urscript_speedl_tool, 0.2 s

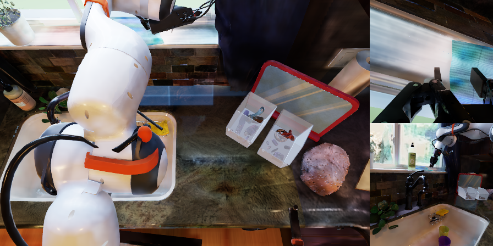R -96 526 677, -11 93 34, -94 2 -35, 45. Camera 850, -1 88 47, 100 1 0

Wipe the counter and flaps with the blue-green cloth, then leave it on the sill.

speedl(in_tool([0.001, -0.002, 0.000, 0.00, 0.00, 0.00]), a=5)
rq_move(125)
